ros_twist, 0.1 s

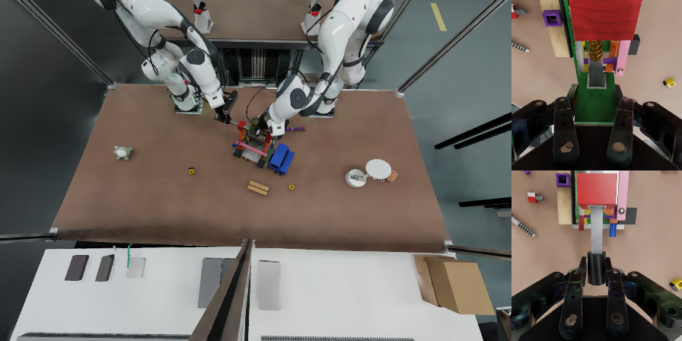R 326 -145 280, 7 17 -98, 92 -40 0, 24. L 393 11 292, -18 -44 -88, 91 -42 2, 40. Camera 877 25 1053, -31 0 -95, -2 100 0

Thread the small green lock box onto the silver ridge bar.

right_twist: {linear: {x: 0.003, y: -0.001, z: -0.001}, angular: {x: 0.04, y: 0.06, z: -0.01}}
right_gripper: {position: 0.000}
left_twist: {linear: {x: -0.010, y: -0.017, z: -0.002}, angular: {x: 0.00, y: 0.00, z: 0.00}}
left_gripper: {position: 0.000}
